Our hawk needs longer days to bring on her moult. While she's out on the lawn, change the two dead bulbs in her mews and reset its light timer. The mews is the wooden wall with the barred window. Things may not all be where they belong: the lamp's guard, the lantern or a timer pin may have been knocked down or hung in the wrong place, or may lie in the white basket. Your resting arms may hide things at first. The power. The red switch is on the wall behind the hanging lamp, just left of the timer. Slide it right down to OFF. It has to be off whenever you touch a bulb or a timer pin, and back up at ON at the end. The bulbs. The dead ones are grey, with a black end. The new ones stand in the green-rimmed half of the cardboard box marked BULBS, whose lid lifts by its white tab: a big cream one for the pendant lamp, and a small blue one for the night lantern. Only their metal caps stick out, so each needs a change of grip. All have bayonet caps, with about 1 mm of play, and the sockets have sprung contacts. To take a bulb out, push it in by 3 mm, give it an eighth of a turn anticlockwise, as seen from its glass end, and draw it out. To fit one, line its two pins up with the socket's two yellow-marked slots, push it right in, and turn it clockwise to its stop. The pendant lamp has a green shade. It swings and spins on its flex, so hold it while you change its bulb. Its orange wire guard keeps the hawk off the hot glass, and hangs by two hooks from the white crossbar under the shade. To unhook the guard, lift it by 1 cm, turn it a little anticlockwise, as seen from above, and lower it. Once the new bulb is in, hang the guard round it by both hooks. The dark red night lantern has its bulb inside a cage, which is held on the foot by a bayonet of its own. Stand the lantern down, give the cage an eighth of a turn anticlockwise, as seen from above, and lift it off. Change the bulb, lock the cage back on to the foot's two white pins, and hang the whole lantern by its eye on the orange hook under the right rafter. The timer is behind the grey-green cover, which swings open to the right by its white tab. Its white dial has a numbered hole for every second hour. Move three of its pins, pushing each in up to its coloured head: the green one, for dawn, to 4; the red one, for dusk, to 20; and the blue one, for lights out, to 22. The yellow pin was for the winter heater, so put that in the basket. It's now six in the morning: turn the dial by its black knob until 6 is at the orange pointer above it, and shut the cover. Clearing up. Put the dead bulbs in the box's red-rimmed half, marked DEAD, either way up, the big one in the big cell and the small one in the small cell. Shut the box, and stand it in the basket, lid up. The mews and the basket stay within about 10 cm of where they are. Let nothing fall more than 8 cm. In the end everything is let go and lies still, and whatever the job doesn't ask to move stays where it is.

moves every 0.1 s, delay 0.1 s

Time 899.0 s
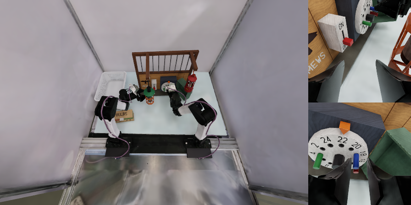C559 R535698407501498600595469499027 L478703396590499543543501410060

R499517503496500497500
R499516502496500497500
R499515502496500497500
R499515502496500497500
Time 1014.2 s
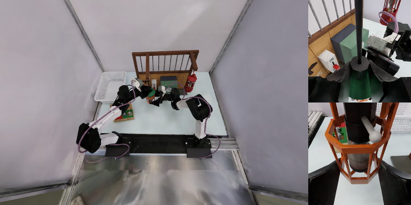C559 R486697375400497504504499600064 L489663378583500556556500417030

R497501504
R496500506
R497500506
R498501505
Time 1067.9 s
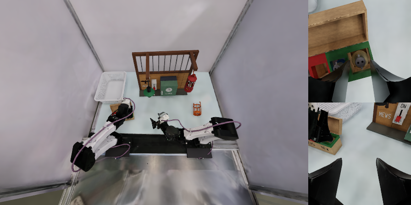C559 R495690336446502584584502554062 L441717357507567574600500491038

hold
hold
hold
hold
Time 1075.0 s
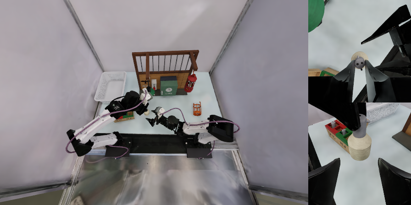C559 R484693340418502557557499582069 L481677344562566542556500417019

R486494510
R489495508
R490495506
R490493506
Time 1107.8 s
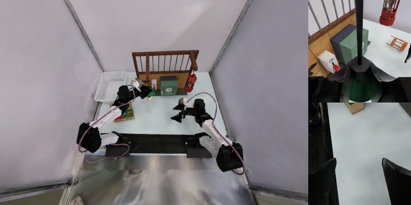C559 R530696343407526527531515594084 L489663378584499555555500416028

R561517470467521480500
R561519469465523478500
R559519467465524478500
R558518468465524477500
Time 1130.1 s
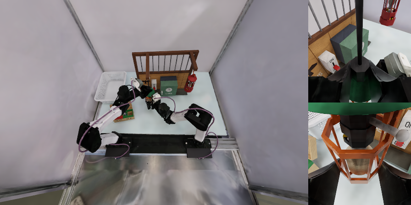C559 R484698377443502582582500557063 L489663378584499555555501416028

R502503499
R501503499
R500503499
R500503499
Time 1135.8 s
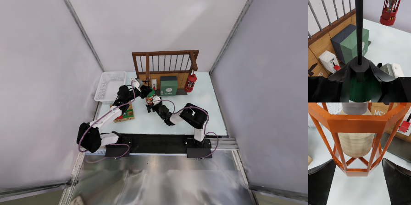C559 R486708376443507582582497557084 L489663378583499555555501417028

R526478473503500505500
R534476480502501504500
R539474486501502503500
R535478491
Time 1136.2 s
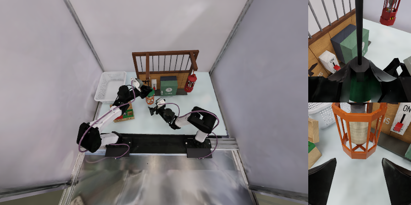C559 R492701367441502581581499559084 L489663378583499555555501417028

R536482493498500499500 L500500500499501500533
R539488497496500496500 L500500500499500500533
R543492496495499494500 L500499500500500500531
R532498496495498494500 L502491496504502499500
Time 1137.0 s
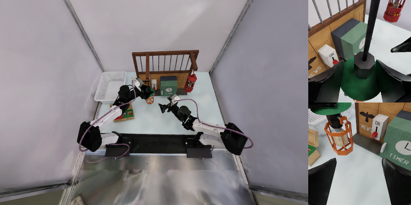C559 R514683364441499581581500559084 L488667380582503558558496418060

R528503493493496493500 L496487492506503499500
R526504493492495492500 L489488489505502499500
R533496494492496493500 L483492487504501499500
R525489495495496496500 L485500490
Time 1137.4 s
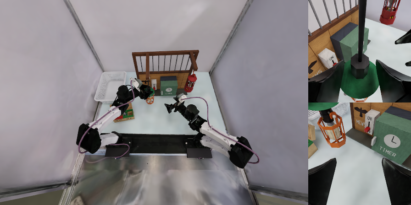C559 R525681362441505580580500560084 L487662377583499555555499417060

R524481495497495497500 L486509490
R524484495495494495500 L486513490497500502500
R531484497494494494500 L482515488496500502500
R523486496496494495500 L485514490496500502500
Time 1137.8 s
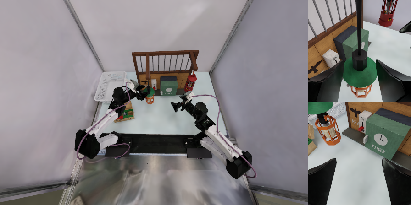C559 R537673361441508580581500559084 L481660374583496556556502417060

R521486496496492496500 L485515490495500502500
R521486497496491496500 L485518490494501503500
R528480501496491496500 L482521488493500503500
R521483502498493497500 L486519490493500503500
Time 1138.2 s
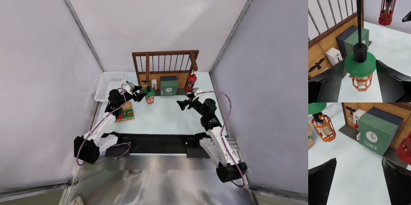C559 R545668361440510580580500560084 L477659371583495556556503417060

R517484502498490497500 L494518493494501502500
R517486503497489498500 L499519498493501502500
R527479509497491498500 L500521501492501502500
R522482509499493498500 L499520502493500502500
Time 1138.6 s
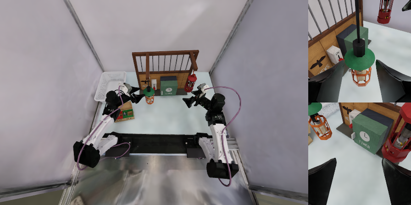C559 R554662362438513578578499562084 L474658368583494555555504417060

R518483508499491498500 L499519503493499502500
R518484509499490498500 L499518503493499502500
R527478514499491499500 L500513503495499502500
R524482514499493499500 L500507502
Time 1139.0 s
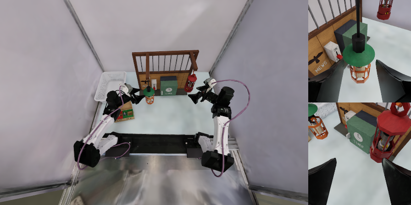C559 R562655366436515575576498565084 L474662369584498555555501416060

R520488513498492500500 L499502501
R515492510497492500500
R516487510500494500500 L500498501
R515487510500495500500 L500497501
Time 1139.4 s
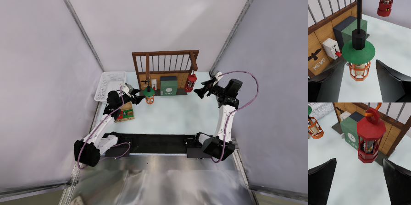C559 R570651372433517573574499568084 L474664369584500555555500416060

R506497509499495501500 L500497500
R499502509499496501500 L500497500
R495505508499497501500 L500497500
R494505508 L500498500
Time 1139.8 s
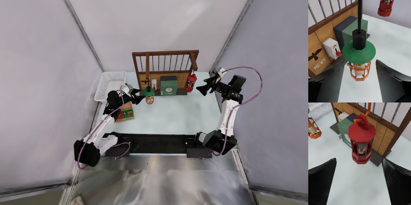C559 R572649375432517571572498569084 L474664369583500555555500417060

R494507510 L500498500
R496509511 L500498500
R497512513497500502500 L500498500
R499512511497501502500 L500498500
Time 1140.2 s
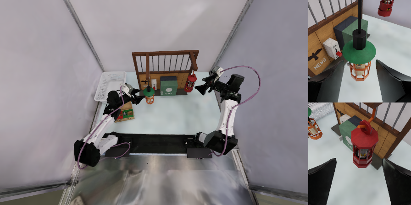C559 R570649376430516570570496571084 L474664369583500555555500417060

R501511510497501502500 L500498500
R503511508497501502500 L500498500
R503511507496501502500 L500498500
R502511506496501502500 L500498500
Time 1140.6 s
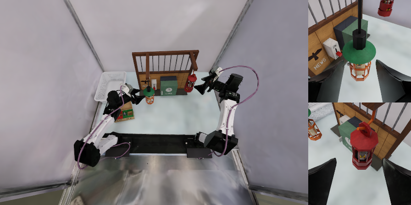C559 R569649377430516570570496571084 L474664369583500555555500417060

R502511506496501502500 L500498500
R502510505496501502500 L500498500
R501507504 L500498500
R501503502 L500498500
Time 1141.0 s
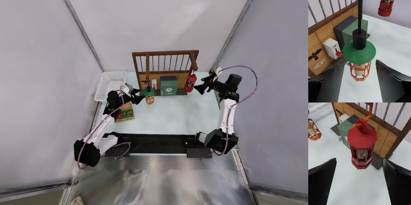C559 R569651379431517570571499571084 L474664369583500555555500417060

L500498500
L500498500
L500498500
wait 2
R494500507
R488502515
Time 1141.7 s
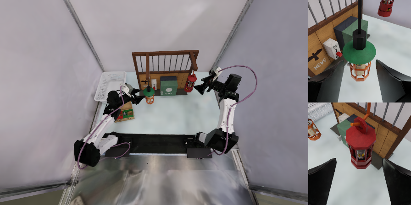C559 R570652379431517570571500570084 L474664369583500555555500417060

R484503519
R485504521
R493502516
R495500514
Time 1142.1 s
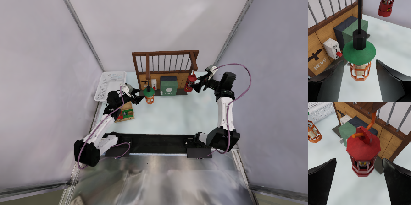C559 R564653383429518568569500572084 L474664369583500555555500417060

R495499513
R493500512
R495501510
R497501509
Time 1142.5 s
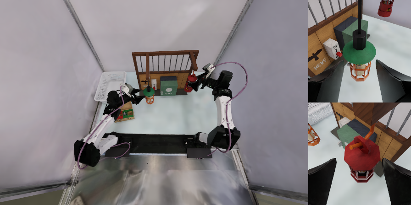C559 R561653386429517569570500572084 L474664369583500555555500417060

R498501508
R496501509501501500500
R495501509
R495501509
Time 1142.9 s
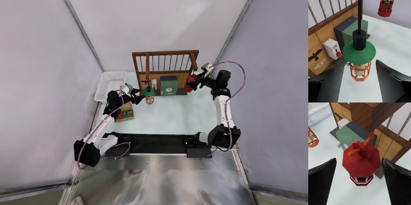C559 R560654388430517569570500571084 L474664369583500555555500417060

R498500507
R500499504
R501499503
R501499502
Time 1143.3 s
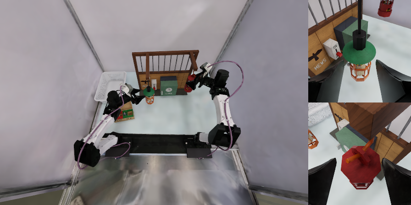C559 R559654390430517569570500571084 L474664369583500555555500417060

R501499502
R501499502
hold
hold
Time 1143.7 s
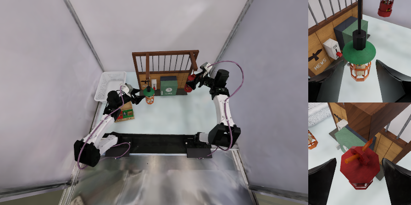C559 R559654390430517570570500571084 L474664369583500555555500417060

hold
hold
R500500500500500500460
R500500500500500500460
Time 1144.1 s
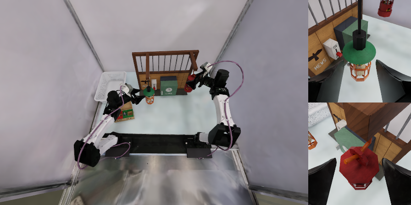C559 R559654390430517570571499571079 L474664369583500555555500417060

R500500500500500500460
R500500500500500500460
R500500500500500500460
R500500500500500500460
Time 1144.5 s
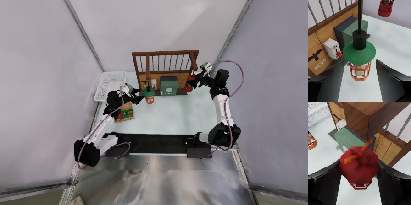C559 R559654390430517570571499571057 L474663369583500555555500417060

R500499500
R501497501
R501496501
R501494501
R501494501
R501494501
R501493498
R501491495
R501489492
R501488490
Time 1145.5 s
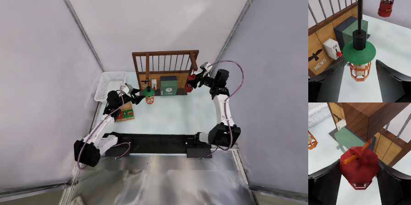C559 R559654390430517570571500571057 L474663369583500555555500417060

R500486487
R500484484
R499484479
R499484476
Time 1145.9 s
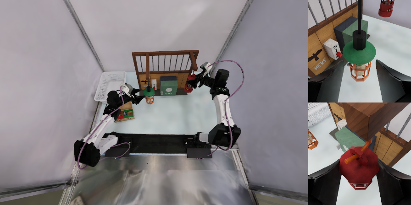C559 R559654390431518570571501570057 L474663369583500555555500417060

R499486476
R499488477502498500490
R499491479502497500490
R499493480502497500490
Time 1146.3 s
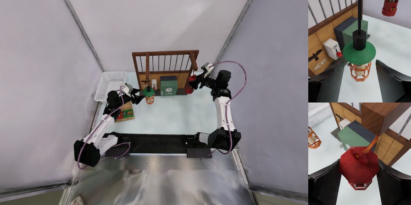C559 R559651385431518570572501570057 L474663369583500555555500417060

R500494481503497500490
R500495483503498499490
R500495486503498499490
R500495489504498499490
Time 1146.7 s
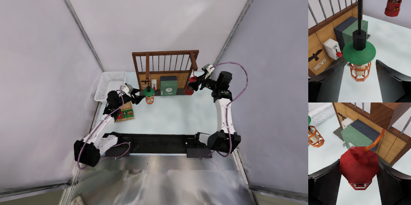C559 R559651382431519570572502570057 L474663369583500555555500417060

R500495491504498499490
R500495492504498499490
R501494492504498499490
R500494493504498499490
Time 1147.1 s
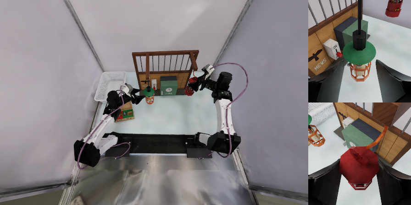C559 R559651381431519570572502570057 L474663369583500555555500417060

R500496495503498499490
R499499497
hold
R500502501
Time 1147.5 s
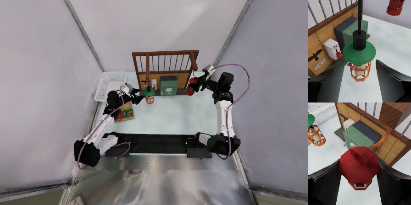C559 R559649379430517569570499571057 L474663369583500555555500417060

R500502501
R501502501
R501502501
R501502501
R501502502
R500501502
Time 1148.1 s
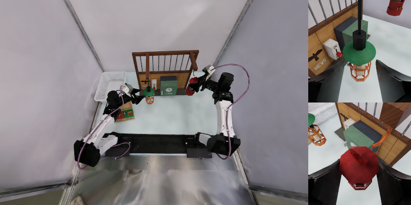C559 R559649379430517569570499571057 L474663369583500555555500417060

R501501502
R500502487
R499504472
R498504460
R487507458501498500490
R477512464502495500490
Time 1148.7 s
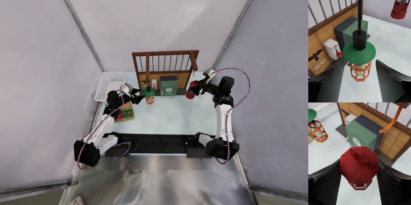C559 R559652373431518570572500570057 L474663369583500555555500417060

R472521474501494501490
R469527482500495501490
R469525489501497501490
R469522491503499500490
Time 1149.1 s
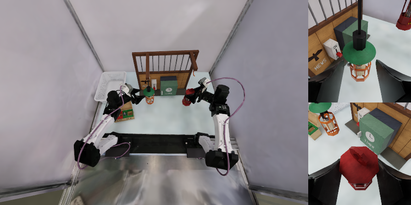C559 R551661363427519565567502575057 L474663369583500555555500417060

R479510497504501500490
R480509499505502501490
R480510500505502501490
R473518497505501501490
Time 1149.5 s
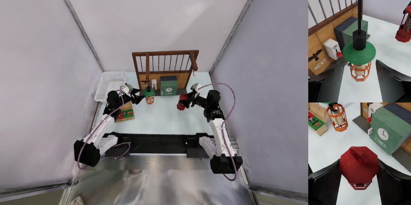C559 R543669359424520562563502577057 L474663369583500555555500417060

R478510497504501502490
R479508499506503502490
R479507501507503503490
R474513499507503503490
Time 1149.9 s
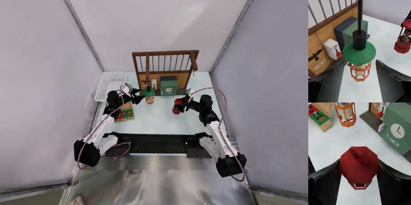C559 R535678356422522558560502580057 L474663369583500555555500417060

R479506499505502503490
R480504502506503504490 L500505486499503501500
R479503503507504505490 L499509472498506503500
R477507502507503505490 L499512466497507504500
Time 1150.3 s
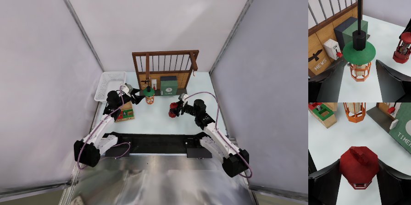C559 R527686352420522556557502582057 L474662368583499555555501417060

R476509499506502505490 L506531467495509506525
R480503504506504506490 L514552475492510508525
R481501506507504506490 L520569481489510509518
R483499505507504507490 L523572481489511509500
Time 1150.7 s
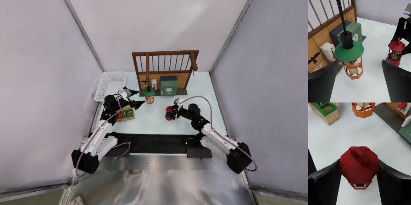C559 R521695349419523553555501583057 L475662359587498550550505414083

R485497505507503507490 L522565481492510508500
R486496505507504507490 L521558483495509507500
R488491506507503508490 L521553484497508507500
R490490507507503508490 L520550484499508506500
